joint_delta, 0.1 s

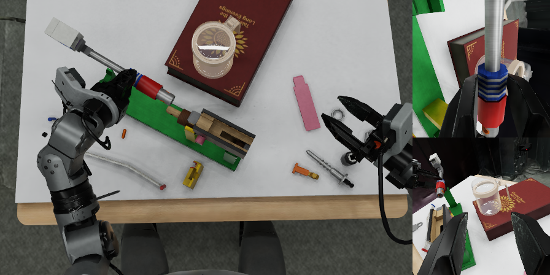R joints 8 -63 -10 -4 68 15 46, 289 -218 253, 70 70 -15, 66 -71 -24, 40. L joints -32 11 18 3 -109 43 69, 376 110 177, 69 -39 -61, 49 -37 79, 25. Camera 125 -11 952, 18 -1 -98, -4 -100 0

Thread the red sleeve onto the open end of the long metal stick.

R500500500500499500500501 L494502517546529522490475
